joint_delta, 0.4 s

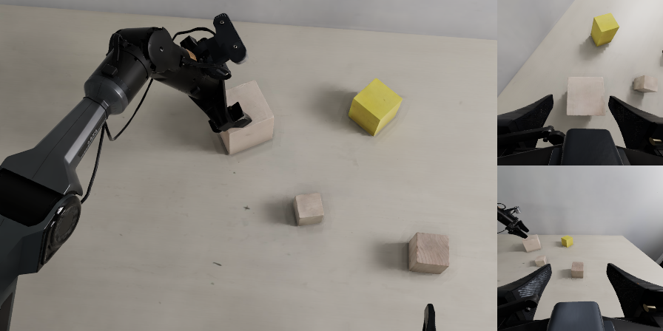R joints 5 1 -1 -5 19 3, 179 -298 183, 97 3 -24, 4 -100 1, 100. L joints -21 137 -118 -27 56 55, 510 47 112, 26 -47 -84, -87 -49 0, 100. Camera 6 -38 944, 42 5 -91, 11 -99 0

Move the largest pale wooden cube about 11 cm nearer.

L485510548485442517500
